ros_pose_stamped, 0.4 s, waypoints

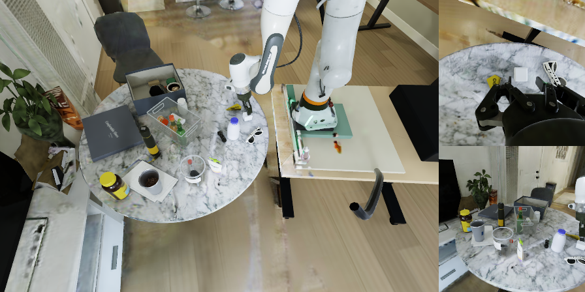R 295 -60 77, -23 -7 -97, -31 95 0, 68. Camera 397 767 967, 3 -54 -84, -100 -6 0
pose: {position: {x: 0.2947, y: -0.0600, z: 0.0774}, orientation: {x: 0.158, y: -0.980, z: 0.018, w: 0.120}}
gripper: {position: 0.0677}

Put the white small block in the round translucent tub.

pose: {position: {x: 0.2929, y: -0.0645, z: 0.0231}, orientation: {x: 0.163, y: -0.979, z: 0.018, w: 0.119}}
gripper: {position: 0.0678}
